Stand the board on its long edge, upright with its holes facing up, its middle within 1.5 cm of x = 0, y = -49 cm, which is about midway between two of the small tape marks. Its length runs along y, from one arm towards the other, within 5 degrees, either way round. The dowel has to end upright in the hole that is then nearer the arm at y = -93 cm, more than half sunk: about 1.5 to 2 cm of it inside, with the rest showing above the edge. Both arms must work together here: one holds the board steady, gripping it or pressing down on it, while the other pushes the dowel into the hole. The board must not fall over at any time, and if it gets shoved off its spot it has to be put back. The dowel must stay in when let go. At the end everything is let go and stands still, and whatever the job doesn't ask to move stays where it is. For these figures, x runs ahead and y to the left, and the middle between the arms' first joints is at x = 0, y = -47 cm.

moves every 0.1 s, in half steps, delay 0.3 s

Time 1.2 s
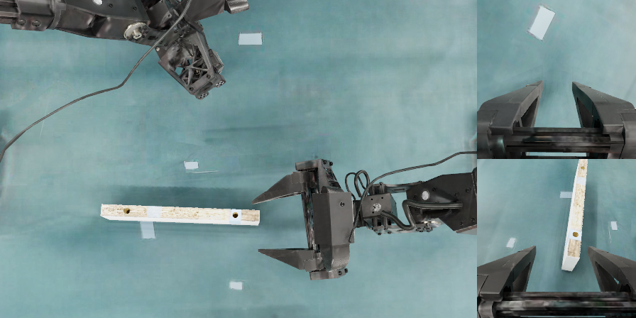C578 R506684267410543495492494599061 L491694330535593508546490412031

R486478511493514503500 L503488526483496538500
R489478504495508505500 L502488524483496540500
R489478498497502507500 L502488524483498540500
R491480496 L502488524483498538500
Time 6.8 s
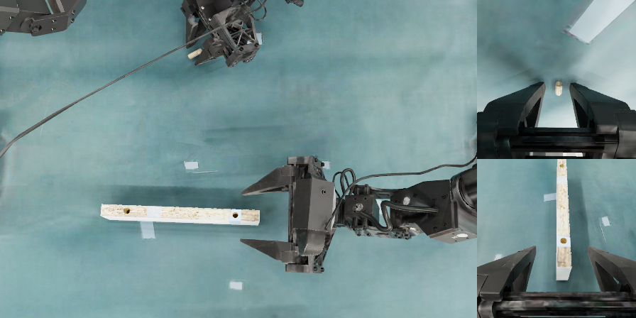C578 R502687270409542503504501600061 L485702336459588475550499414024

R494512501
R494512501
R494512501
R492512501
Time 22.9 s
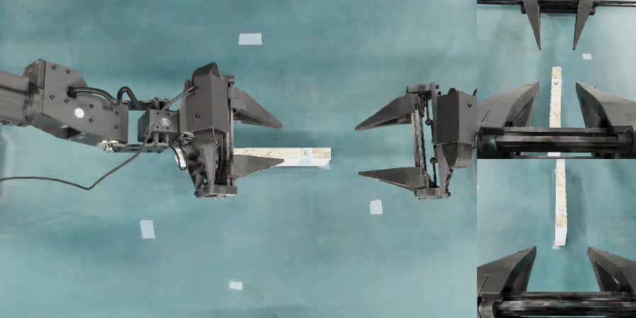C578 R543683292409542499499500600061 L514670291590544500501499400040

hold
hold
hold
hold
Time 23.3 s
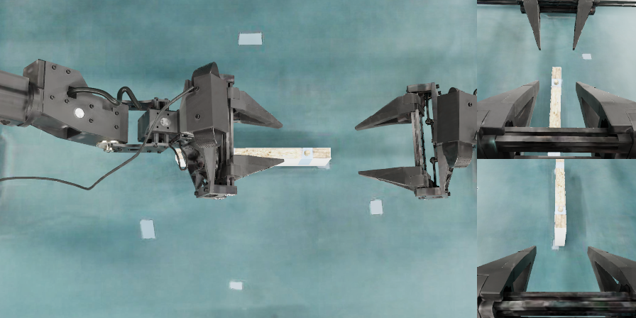C578 R543683293409542499499501600061 L514670291590544500501498400040

hold
hold
hold
hold
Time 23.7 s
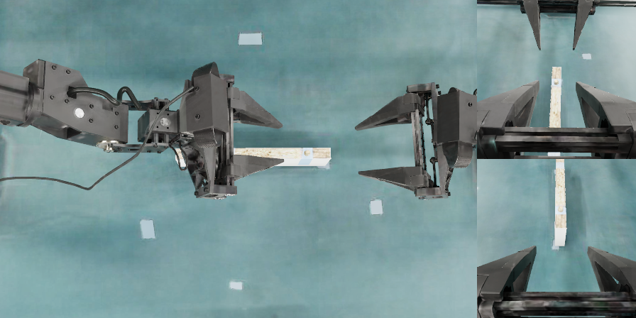C578 R543683293409542499499500600061 L514670291590544500501498400040

done
